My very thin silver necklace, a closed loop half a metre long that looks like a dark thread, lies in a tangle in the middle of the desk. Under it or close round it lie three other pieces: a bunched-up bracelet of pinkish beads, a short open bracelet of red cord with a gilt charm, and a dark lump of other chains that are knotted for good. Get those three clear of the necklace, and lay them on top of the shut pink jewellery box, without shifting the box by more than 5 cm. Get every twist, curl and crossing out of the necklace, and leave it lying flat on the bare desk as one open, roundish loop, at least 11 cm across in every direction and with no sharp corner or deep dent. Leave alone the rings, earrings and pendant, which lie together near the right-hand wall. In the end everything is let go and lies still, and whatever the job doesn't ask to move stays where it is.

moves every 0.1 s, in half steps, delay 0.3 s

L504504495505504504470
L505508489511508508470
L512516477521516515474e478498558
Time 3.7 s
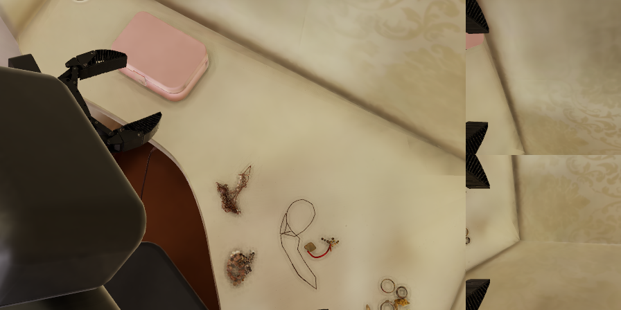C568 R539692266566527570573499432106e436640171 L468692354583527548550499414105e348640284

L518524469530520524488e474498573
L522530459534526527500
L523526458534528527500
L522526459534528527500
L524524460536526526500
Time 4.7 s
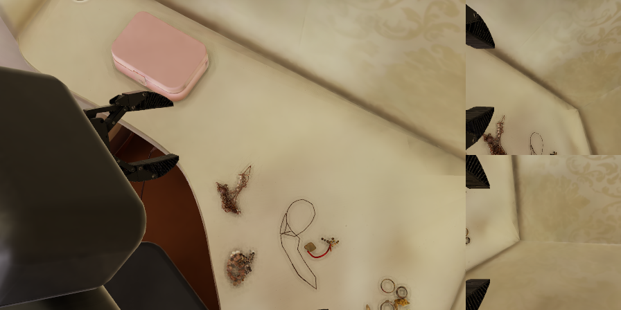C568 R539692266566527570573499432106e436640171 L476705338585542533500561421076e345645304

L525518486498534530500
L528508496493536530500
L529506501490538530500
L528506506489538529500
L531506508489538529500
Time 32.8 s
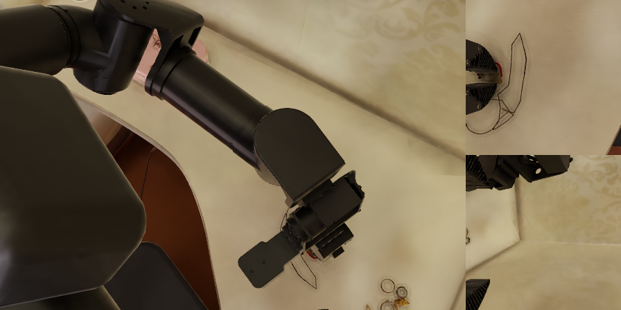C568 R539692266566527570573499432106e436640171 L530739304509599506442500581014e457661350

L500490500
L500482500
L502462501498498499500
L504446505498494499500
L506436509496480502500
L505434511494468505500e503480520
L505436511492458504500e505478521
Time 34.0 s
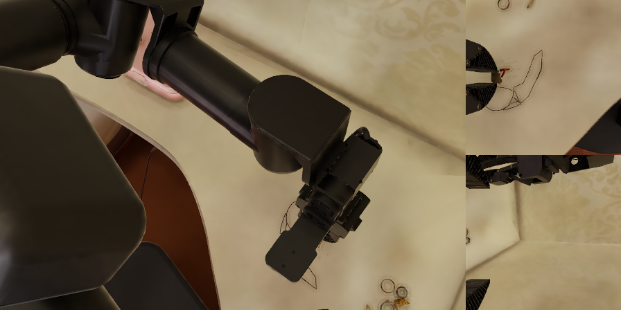C568 R539692266566527570573499432106e436640171 L529719307500600501417500556014e458657354

L501496508
L502496504
L502496504
L502498501
L502498501
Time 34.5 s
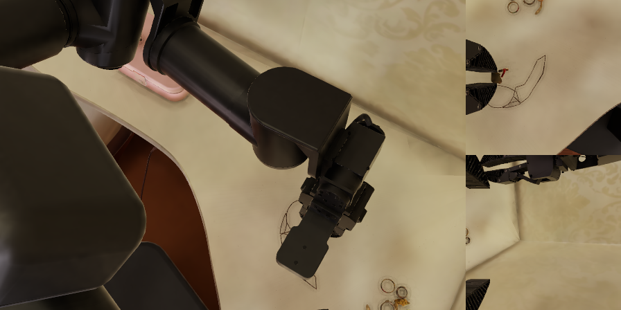C568 R539692266566527570573499432106e436640171 L529717307500600500415500552014e457655356

hold
L496498509500492497500
L489498519496484495500
L477498535493468490500
L469496549489456485500e431502551
L463498555487450483500e420500553
L461494561490450483500
L460496555489450482500
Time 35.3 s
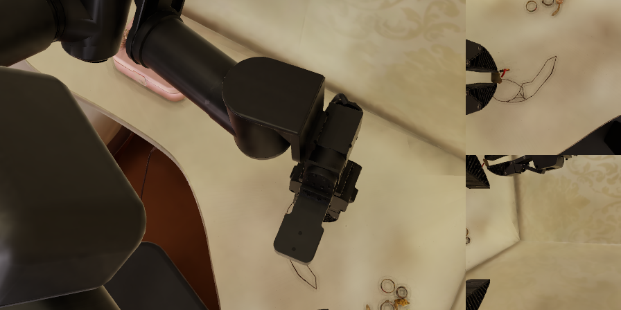C568 R539692266566527570573499432106e436640171 L526716314508600496406509532014e448657361

L461496553489450482500
L461496553487450483500
L460496555487450483500
L460496558489448482500
L462498556487448483500
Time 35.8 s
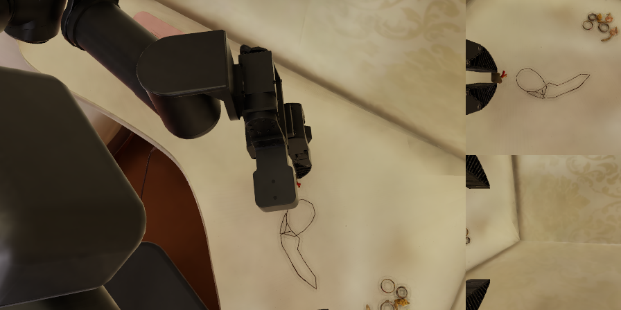C568 R539692266566527570573499432106e436640171 L517714330527596495405526484014e427660368

L460498555487448483500
L460496558489448485500
L453498562485450487500
L445496569482450487500
L428498581477448491500
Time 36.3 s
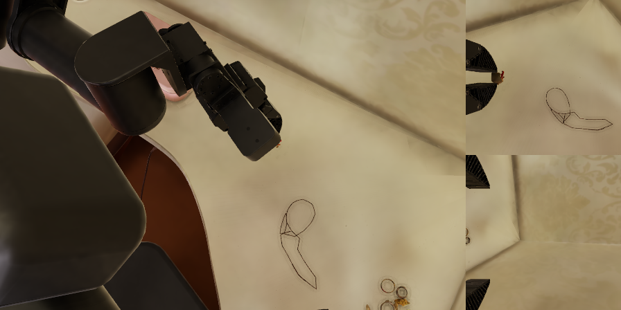C568 R539692266566527570573499432106e436640171 L508713346543590503429536440014e408665365

L420498590475450494500e407522437
L415496599475448494500
L414498598472448494500
L411496599472448494500
L412496601475448494500
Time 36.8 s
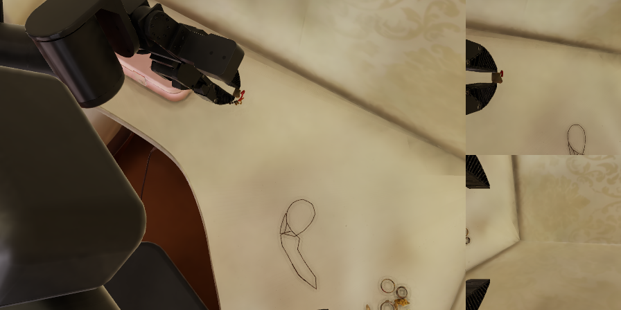C568 R539692266566527570573499432106e436640171 L491712366549587505465525410014e389670354

L417504593476454495500
L425512586478458496500
L452530559487474498500
L475544534494486498500
L494546508497496500500
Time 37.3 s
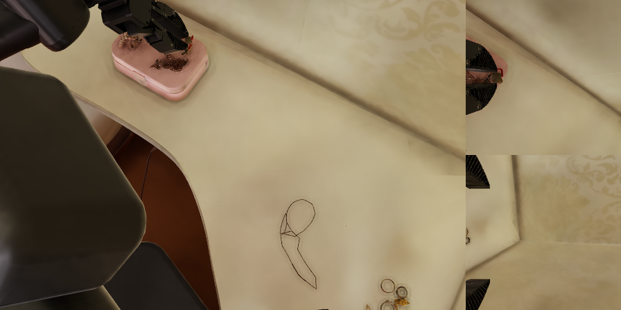C568 R539692266566527570573499432106e436640171 L471712389551586505506503400014e380674342

L504540498
L509528491e514514481
L507518493e515514483
L505508496
hold
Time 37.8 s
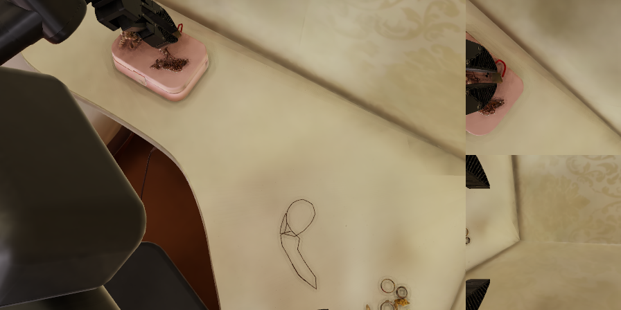C568 R539692266566527570573499432106e436640171 L469721392550586506511501401014e381677337

hold
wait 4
L496498495
L494498488
L492498487
L491500489
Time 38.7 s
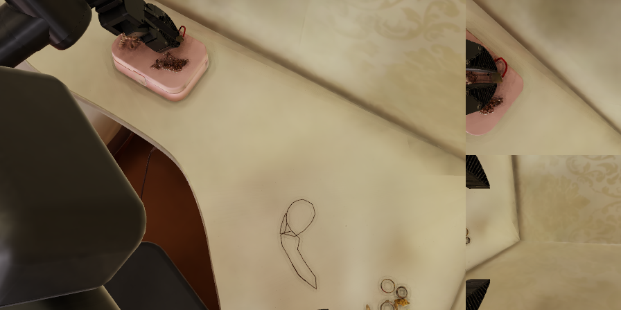C568 R539692266566527570573499432106e436640171 L470722392550586506511501401014e382678335

L494500495
hold
hold
hold
L500498500500498500514
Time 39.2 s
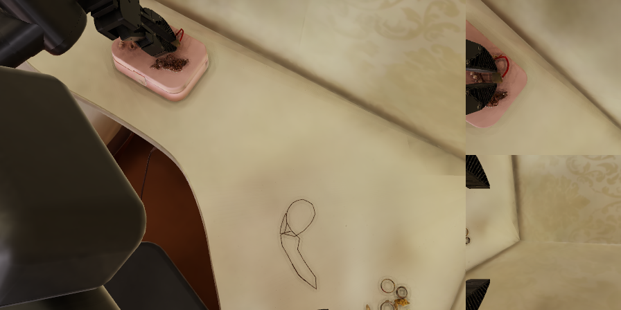C568 R539692266566527570573499432106e436640171 L469722390551586506511500401014e381678333

L500498500500498500510
L498482496500502500507
L495466494
L508462479507520500500
L525468459513536499500
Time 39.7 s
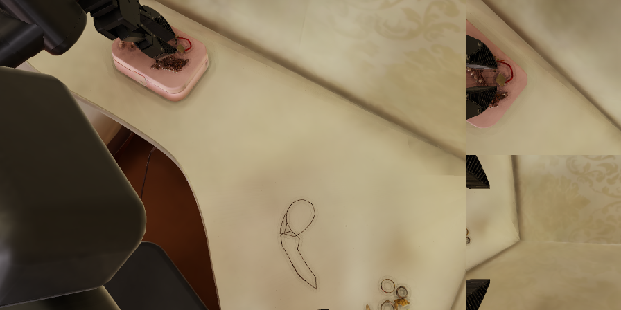C568 R539692266566527570573499432106e436640171 L468721389550586506511500401023e380677334

L542486439516548502500
L553498430518554503500
L557504428518558503500
L558502431518558503500
L557502432519556501500
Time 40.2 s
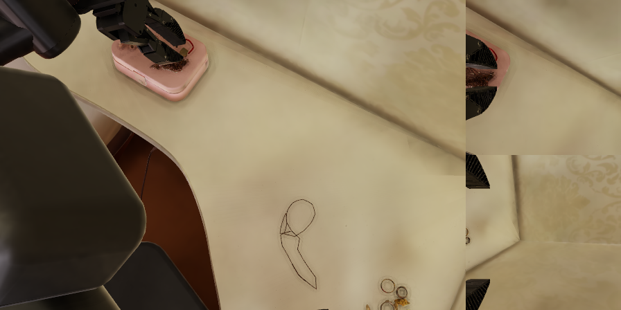C568 R539692266566527570573499432106e436640171 L476715378551586499479511403023e377673340

L558502431519556501500
L556508430516556505500
L557510432518558506500
L555516434519558509500
L554520436519556511500
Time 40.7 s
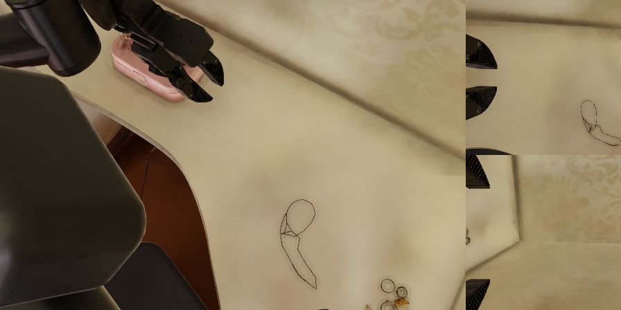C568 R539692266566527570573499432106e436640171 L490716360545588488434524429023e382670351

L556522437518554513500
L557520435518556513500
L559520436519556511500
L559520436519556511500
L556522437521556512500
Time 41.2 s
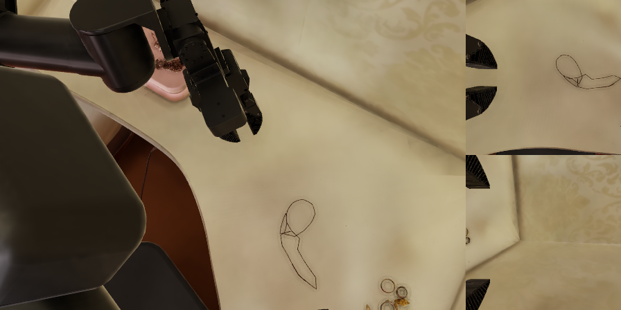C568 R539692266566527570573499432106e436640171 L504721343528595483406523476023e402670359

L557520438521554512500
L557520438518554513500e620476498
L556520440518556513500e622466495
L553524447519550511500
L551526450517544510500
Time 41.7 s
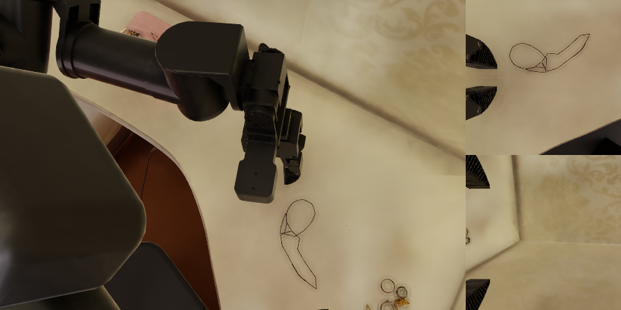C568 R539692266566527570573499432106e436640171 L517727325509599489405512528023e429670358

L536532464513528507500
L525536479506512502500e548478485
L511536491e527482497
L506528502
L502520501
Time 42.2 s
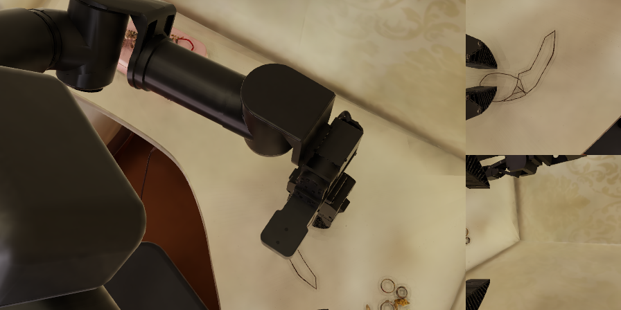C568 R539692266566527570573499432106e436640171 L528735313501600498418502558023e450664353

L500514503
L500506500
Le506492505
Le506492505
L501500506
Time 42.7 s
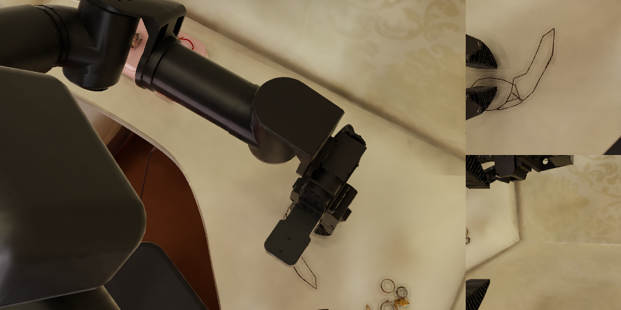C568 R539692266566527570573499432106e436640171 L529739313501600500419501558023e453663353

L499500504
hold
hold
hold
hold
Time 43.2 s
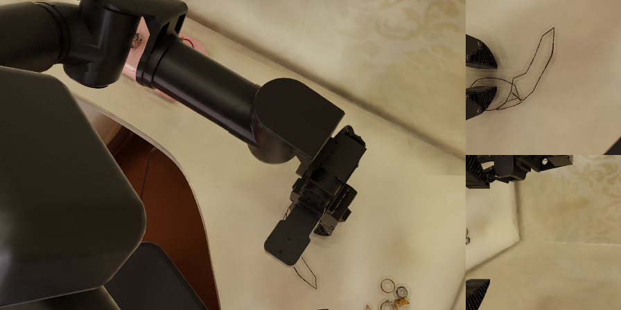C568 R539692266566527570573499432106e436640171 L529739313501600500419501558023e453662353

hold
hold
L500502500500500500477
L500504500500500500477
L500504500500500500485
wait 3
L500496500
